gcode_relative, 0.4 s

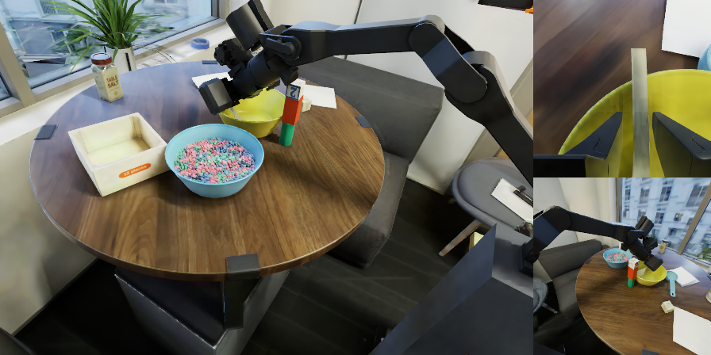R 660 9 68, 70 -14 -70, -17 -99 4, 19. Camera 269 497 405, 35 -65 -67, -83 -55 10

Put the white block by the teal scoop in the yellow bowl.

G91 G1 X-8.4 Y-33.7 Z50.2 A7.1 B-5.4 C-4.3 S36.8
